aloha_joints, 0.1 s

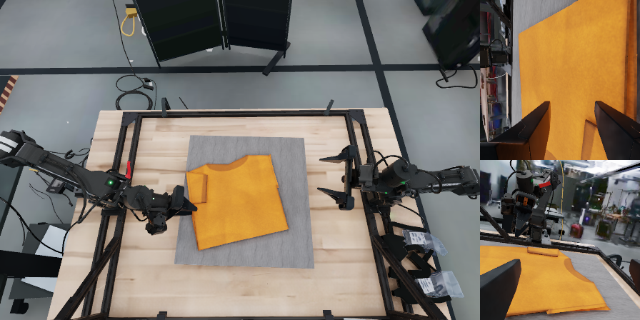R joints 4 0 1 3 12 -11, 18 -220 218, 13 99 6, 97 -14 19, 80. L joints -19 54 22 -3 -13 72, -63 166 142, -6 -83 -56, -11 56 -82, 32. Camera -258 13 926, 42 0 -91, -1 -100 -1
[-0.339, 0.941, 0.390, -0.058, -0.227, 1.256, 0.41, 0.067, 0.006, 0.015, 0.050, 0.208, -0.199, 1.00]

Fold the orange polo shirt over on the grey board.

[-0.355, 0.834, 0.483, -0.262, -0.236, 1.251, 0.42, 0.067, 0.006, 0.015, 0.050, 0.208, -0.199, 1.00]
